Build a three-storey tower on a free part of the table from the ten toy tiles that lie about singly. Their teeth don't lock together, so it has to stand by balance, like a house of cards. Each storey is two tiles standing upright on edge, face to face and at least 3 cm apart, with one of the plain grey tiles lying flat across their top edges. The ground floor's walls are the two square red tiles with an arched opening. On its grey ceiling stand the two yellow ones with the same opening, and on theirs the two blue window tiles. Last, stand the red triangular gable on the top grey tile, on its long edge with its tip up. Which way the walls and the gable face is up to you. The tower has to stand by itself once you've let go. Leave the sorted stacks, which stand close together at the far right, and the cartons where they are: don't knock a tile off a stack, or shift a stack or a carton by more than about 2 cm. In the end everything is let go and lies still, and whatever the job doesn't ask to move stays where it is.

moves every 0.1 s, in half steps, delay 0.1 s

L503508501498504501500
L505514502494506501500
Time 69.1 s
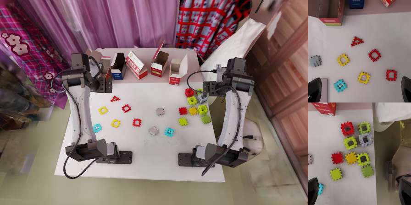C562 R574664354502590544600499497098 L437663359504590544600497496099

L511532504487514501500
L518548505481522502500
L527568506473532503500
L531578506468538506500
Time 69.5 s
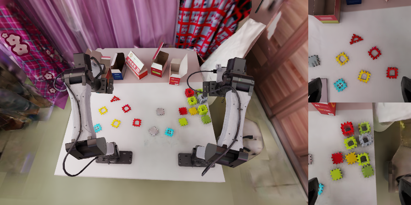C562 R574664354502590544600499497098 L438667360506592539600498491099

L534584507466542508500
L534586502465544511500
L531586501466544513492
L529582502467542515492
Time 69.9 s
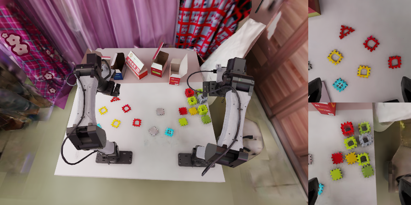C562 R574664354502590544600499497098 L444680362509598520596497472097

L526582504468542516491
L526584504469542518495
L525584502470542520493
L522584501470542520500
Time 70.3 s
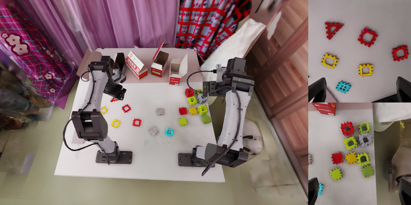C562 R574664354502590544600499497098 L449693363504600503588498453086

L522584501470542522494
L521582502471542524500
L520582500472542526493
L517578499474538525495
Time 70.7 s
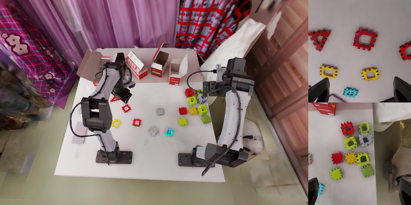C562 R574664354502590544600499497098 L454707366493599490577499436078

L507556495480528520500
L501548493485520515495
L498542490488516512495
L500542489487514510500
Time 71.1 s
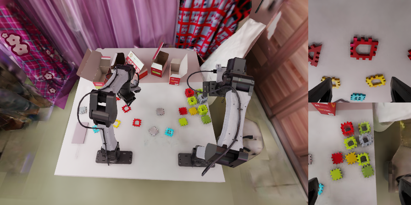C562 R574664354502590544600499497098 L456716367483597485568500426072

L501538488488512508500
L499532487490508507500
L498528486492506506500
L498526486489506505500
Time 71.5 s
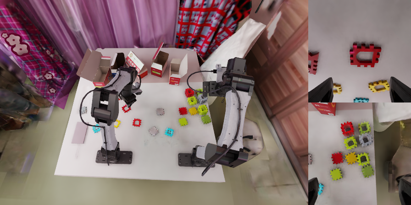C562 R574664354502590544600499497098 L457721367480597484565501424070

L500526485489506505500
L500524485489506505500
L499524483491504504500
L498524481490504502500
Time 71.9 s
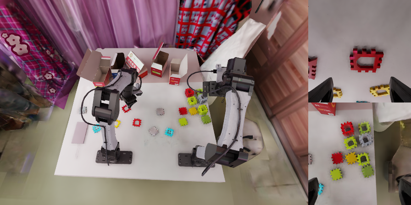C562 R574664354502590544600499497098 L457724367478596484564502423070

L496520482490504502500
L497514484490504502500
L497510484490504502500
L496508482488502503500
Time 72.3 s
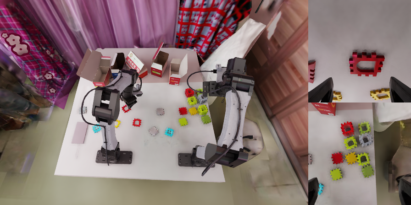C562 R574664354502590544600499497098 L457726368479596485564502423070

L496508480488502503500
L496508480488502503500
L496508480488502503500
L496506480488502503500
L496506480488502503500
L496506480488502503500
L496506480488502503500
L496506480488502503500
L496506482488502503500
L497502484490502502500
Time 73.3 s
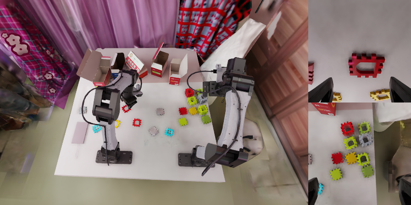C562 R574664354502590544600499497098 L457727367478596483564501423070

L499500487495502502500
L499496492
L499496492
L500496491
L500496491
L500496491
L499496492
L499496492
L499496494
L499498494
L499498494
L499498494
L501502493
L502508495
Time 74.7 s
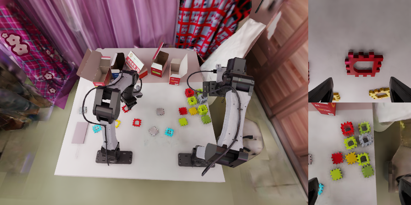C562 R574664354502590544600499497098 L457727366477595481563500423070

L502512495
L502516499
L502516504
L502520505
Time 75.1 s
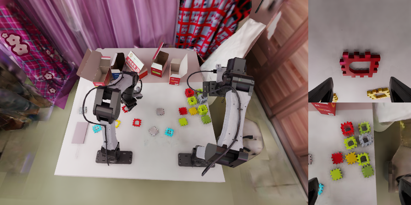C562 R574664354502590544600499497098 L457729364477595479563499422070

L503522507
L503522507
L503522507
L504522509
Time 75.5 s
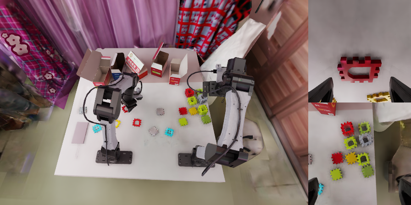C562 R574664354502590544600499497098 L456731364476595479563498422070

L503518507
L503516507
L503516507
L503516507
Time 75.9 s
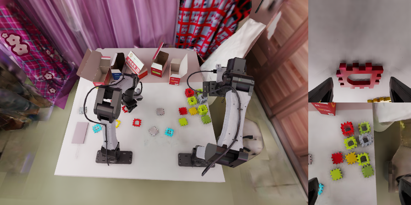C562 R574664354502590544600499497098 L457733364477595479563499422070

L503518507
L503518507
L502518505
L503518507
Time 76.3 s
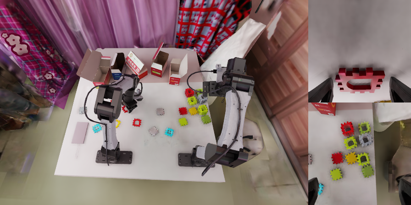C562 R574664354502590544600499497098 L457734364476595479563499422070

L500500500500500500500
hold
L500498500
hold
L502498499500500500495
L502498499500500500495
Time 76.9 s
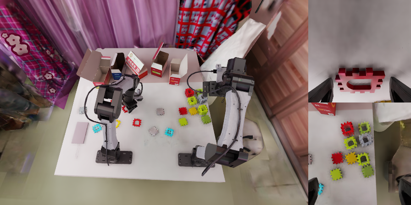C562 R574664354502590544600499497098 L456734364476595480562499422069

L502498499500500500494
L502498499500500500494
L502500499500500500494
L500500500500500500494
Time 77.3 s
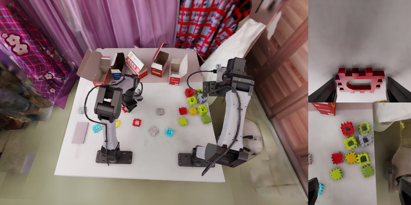C562 R574664354502590544600499497098 L457734364476595480562499422061

L500498500500500500494
L500498500500500500494
L500498500500498500494
L500500500500498500494
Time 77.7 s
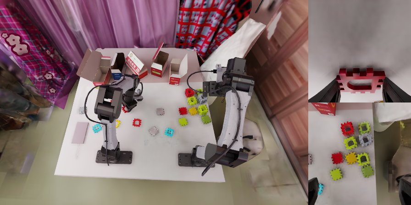C562 R574664354502590544600499497098 L457734364476595480562499422052

L500498500500500500494
L500498500500500500495
L500498500500500500495
L500492500501498497507
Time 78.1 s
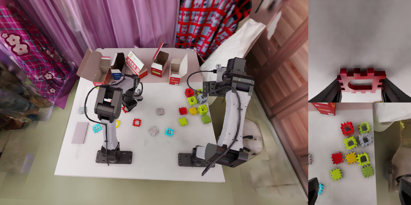C562 R574664354502590544600499497098 L457734364476595480562499422050

L500484500502498495500
L502468504509498490500
L505454507512498484500
L512444512522494475500
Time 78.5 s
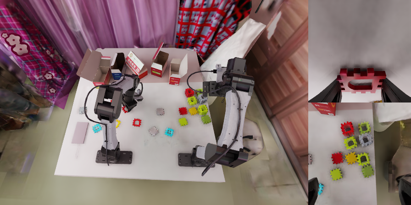C562 R574664354502590544600499497098 L457734364476595480562499421050

L519440518527492466500
L524454524532488459500
L533466536537486455500
L541474543542484453500
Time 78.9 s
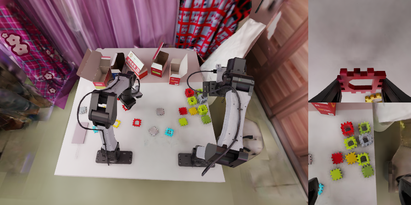C562 R574664354502590544600499497098 L459726365489599490565499424051

L545474552546484451500
L547470558551482451500
L548464564552480451500
L547462567555480452500
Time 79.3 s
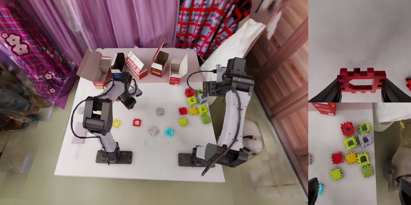C562 R574664354502590544600499497098 L463725366508600505569498428051

L549458570557480451500
L548454573560480452500
L547448577560480452500
L546444580562480453500
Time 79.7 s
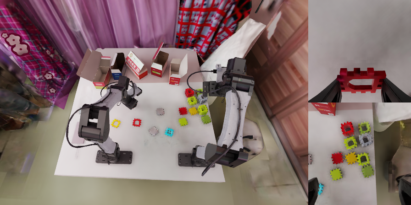C562 R574664354502590544600499497098 L468725369524594524575498434051

L545438581564480452500
L545434581567480453500
L547428582569482454500
L548420584572482455500
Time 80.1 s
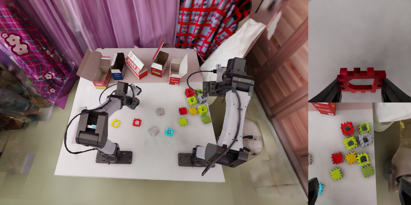C562 R574664354502590544600499497098 L472725374535582545581497442050

L549412581575484456500
L549406581577484457500
L545402581578482459500
L541406578578482459500
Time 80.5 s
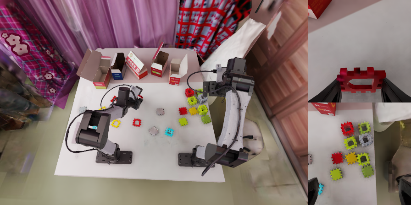C562 R574664354502590544600499497098 L478723379542564565585497448050

L535406574577480461500
L531398569580480463500
L529388566583478461500
L526384559580480463500
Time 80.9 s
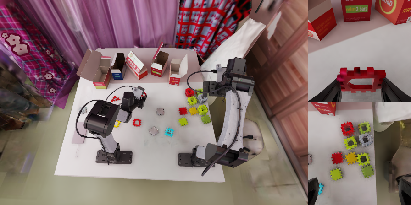C562 R574664354502590544600499497098 L484724386542542580589499454050

L519386548574482465500
L511394539560486471500
L506406534549488476500
L503428531534492483500
